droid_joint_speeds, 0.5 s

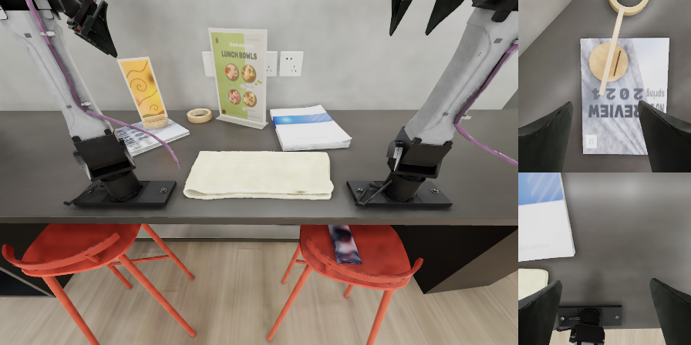R joints -11 85 111 -87 -5 -11, 274 -368 312, 49 -1 -87, 1 -100 2, 87. L joints 34 102 114 -90 41 73, 332 441 261, 50 -46 -74, -68 -73 -1, 64. Camera -328 2 343, 77 1 -64, 1 -100 0

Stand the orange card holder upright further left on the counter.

[0.00, 0.00, 0.00, 0.00, 0.00, 0.00, 0.00, -0.15, -0.09, -0.39, 0.44, -0.04, -0.24, 0.28]
